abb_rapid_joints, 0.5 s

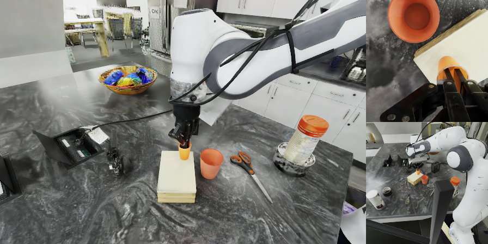R joints 10 15 12 -101 -3 116 22, 588 223 132, -1 0 -100, 0 100 0, 9. Camera 387 567 496, 43 -70 -57, -84 -55 4
MoveAbsJ [9.7,14.8,12.1,-101.4,-3.2,115.9,21.7], vmax, fine, tool0;
g_MoveTo 8.8;

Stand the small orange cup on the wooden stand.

MoveAbsJ [10.0,16.1,12.1,-100.1,-3.7,116.0,22.2], vmax, fine, tool0;
g_MoveTo 12.5;
